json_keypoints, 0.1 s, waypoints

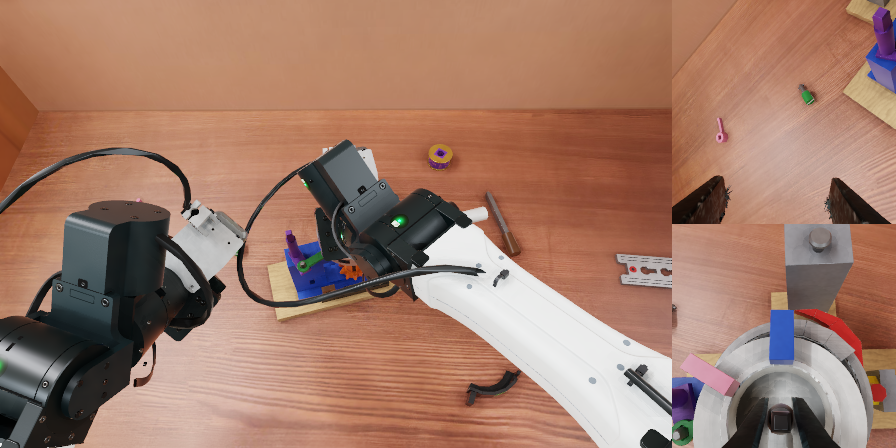R 366 40 210, 57 20 -80, 26 -96 -6, 11. L 266 222 285, 68 8 -73, -47 -72 -52, 50. Camera 54 8 754, 49 8 -87, 5 -100 -6
{"right": {"points": [297.5, 15.3, 306.0, 361.6, 54.9, 211.2, 369.9, 24.6, 209.4]}, "left": {"points": [183.8, 212.7, 371.8, 249.3, 196.9, 266.6, 282.0, 246.6, 302.5]}}

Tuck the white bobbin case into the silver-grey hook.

{"right": {"points": [296.6, 14.1, 305.0, 362.9, 48.2, 210.5, 368.2, 29.0, 209.4]}, "left": {"points": [184.1, 213.1, 371.9, 249.8, 196.6, 266.9, 282.7, 246.4, 302.7]}}
